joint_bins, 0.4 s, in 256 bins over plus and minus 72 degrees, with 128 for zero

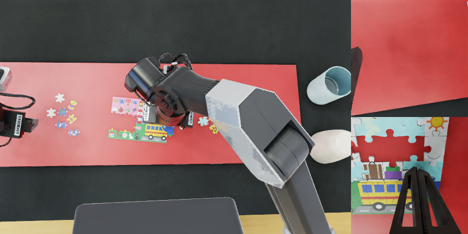R joints 43 134 -92 40 -9 50, 304 -58 25, 1 0 -100, -13 -99 -1, 3. L joints -10 101 -44 7 1 2, 308 272 82, 27 -6 -96, -21 -98 1, 95. Camera 150 -3 852, 19 -9 -98, -4 -100 8

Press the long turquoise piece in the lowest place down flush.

128 130 129 127 128 128 2 128 128 128 128 128 128 255
